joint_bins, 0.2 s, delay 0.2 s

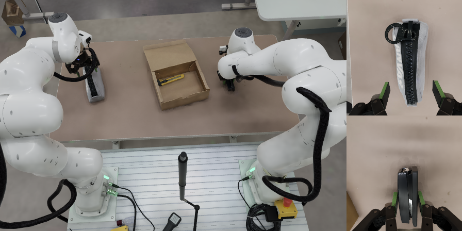R joints 9 -1 8 -143 0 142 11, 448 -276 26, 0 0 -100, 15 -99 0, 36. L joints -4 -10 5 -136 1 126 -13, 474 418 113, -1 -1 -100, 28 -96 0, 81. Camera -272 22 1138, 43 -1 -90, -5 -100 -2

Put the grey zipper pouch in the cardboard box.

135 115 126 125 130 128 79 0 128 136 128 124 127 140 129 254
